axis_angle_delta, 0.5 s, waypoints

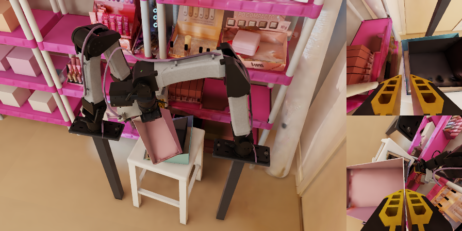R -19 54 358, 40 11 -91, 79 46 40, 2. L 193 64 167, 6 -74 -67, -100 -1 -8, 14. Camera -631 -157 1085, 64 13 -76, 20 -98 0

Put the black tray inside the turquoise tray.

right position: 3.1 -0.2 -1.4; rotation: 0.79 0.48 -0.40 5.9; gripper: 0.0
left position: -4.0 6.1 2.7; rotation: 0.29 0.08 -0.95 11.6; gripper: 1.5
